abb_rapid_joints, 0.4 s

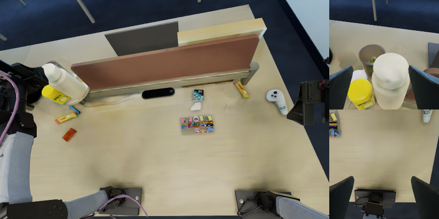R joints -11 85 110 -88 -7 -11, 273 -348 315, 46 3 -89, 4 -100 -2, 87. L joints 31 91 82 10 13 1, 459 547 389, 95 32 3, 32 -95 -2, 87. Camera 149 -11 715, 37 14 -92, -1 -99 -15
T_ROB_R: MoveAbsJ [-10.5,85.5,109.8,-87.8,-6.6,-11.0], vmax, fine, tool0;
T_ROB_R: g_MoveTo 86.7;
T_ROB_L: MoveAbsJ [31.4,90.7,82.4,9.9,12.7,0.9], vmax, fine, tool0;
T_ROB_L: g_MoveTo 86.5;

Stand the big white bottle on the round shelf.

T_ROB_R: g_MoveTo 86.5;
T_ROB_L: MoveAbsJ [31.0,88.8,81.3,10.9,15.3,-0.9], vmax, fine, tool0;
T_ROB_L: g_MoveTo 87.0;
